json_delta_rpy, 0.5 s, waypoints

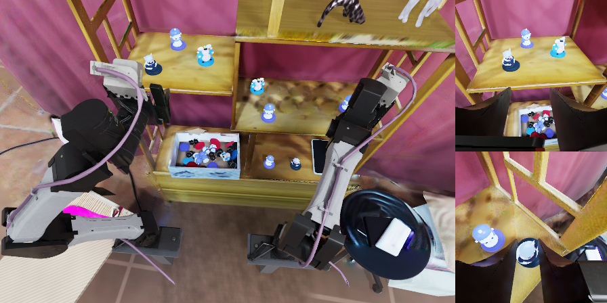R 323 -427 362, 69 -67 -27, -70 -72 0, 29. L 209 147 505, 99 -8 8, -8 -100 -1, 58. Camera -196 -47 900, 54 3 -84, 8 -100 1

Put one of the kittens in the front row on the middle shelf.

{"right": {"position": {"x": 2.1, "y": -8.5, "z": -27.4}, "rotation": {"roll": 0.6, "pitch": 1.2, "yaw": 0.4}, "grip": 0.16}, "left": {"position": {"x": 0.0, "y": -0.1, "z": -0.1}, "rotation": {"roll": 0.1, "pitch": 0.0, "yaw": -0.1}}}
